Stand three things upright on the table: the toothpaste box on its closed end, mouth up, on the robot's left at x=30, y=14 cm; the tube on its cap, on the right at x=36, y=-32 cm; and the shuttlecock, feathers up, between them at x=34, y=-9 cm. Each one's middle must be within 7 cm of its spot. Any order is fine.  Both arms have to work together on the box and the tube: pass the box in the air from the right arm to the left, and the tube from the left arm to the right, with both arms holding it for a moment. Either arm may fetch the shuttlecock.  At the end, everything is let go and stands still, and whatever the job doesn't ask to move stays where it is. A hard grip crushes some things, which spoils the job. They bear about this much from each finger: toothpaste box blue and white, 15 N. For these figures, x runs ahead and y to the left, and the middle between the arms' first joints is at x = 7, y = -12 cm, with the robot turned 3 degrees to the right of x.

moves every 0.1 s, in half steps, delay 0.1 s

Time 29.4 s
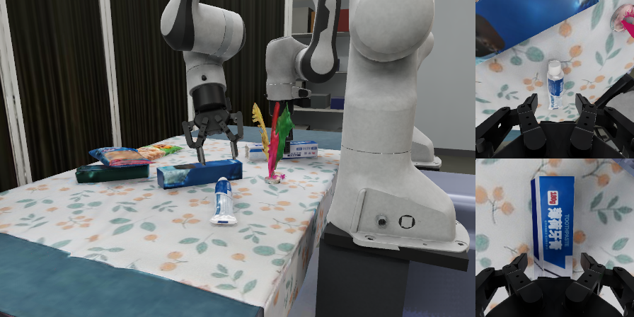C515 R535560522504600500516500401085e588401519 L489545437516587454598483502060e538402411

R493500505
R495500505
R495500505
R495500505
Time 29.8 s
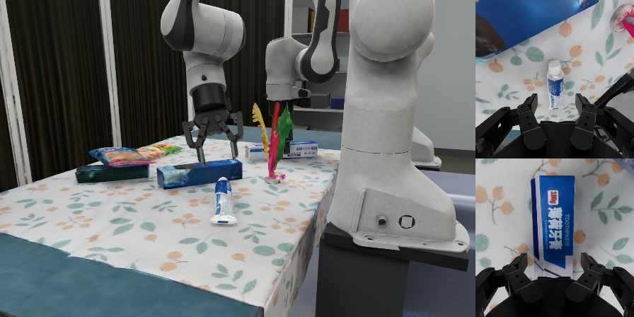C515 R534560522504600500516500401085e588401519 L489545437516587454598483502060e538402411

R495498505
R493498505
R493498505
R493498505
R496500503
R496500503
R496500503
R497500504
R497500504
R497500504
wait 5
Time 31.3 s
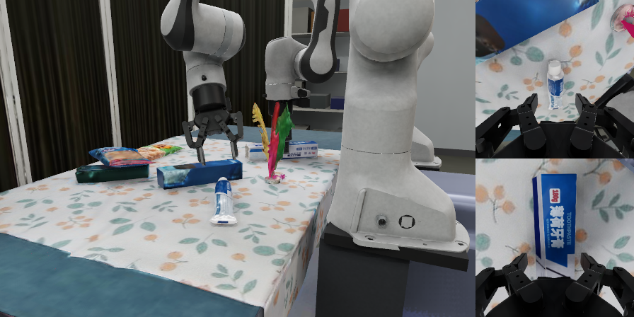C515 R534560522504600500516500401085e588401519 L489545437516587454598483502060e538402411

hold
hold
hold
hold
